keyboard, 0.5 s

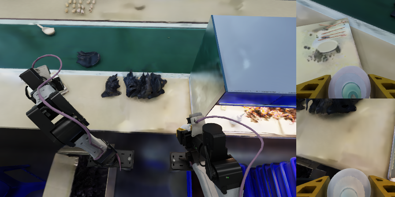R 155 665 187, -31 67 68, 95 15 28, 43. L -477 707 428, -34 70 63, 89 1 46, 41. Camera 810, 0 90 44, 100 0 0

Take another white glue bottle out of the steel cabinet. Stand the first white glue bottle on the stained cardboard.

R> a28 f23 w41 i2 q5 l2 x2 L> a51 f3 w19 i1 q7 x2
